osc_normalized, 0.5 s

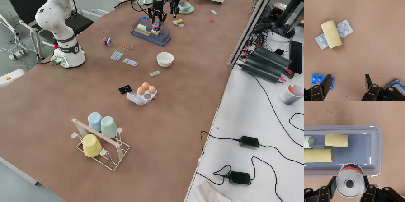R 386 -41 152, 1 0 -100, 100 -3 1, 53. L 416 207 115, -1 3 -100, 70 -71 -3, 65. Camera 884 -1138 848, -24 54 -81, 89 46 4

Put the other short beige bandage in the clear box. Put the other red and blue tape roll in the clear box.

[-0.078, 0.048, -0.359, 0.000, 0.000, 0.000, 0.69, 0.141, 0.390, -0.055, 0.006, -0.003, 0.354, -0.48]
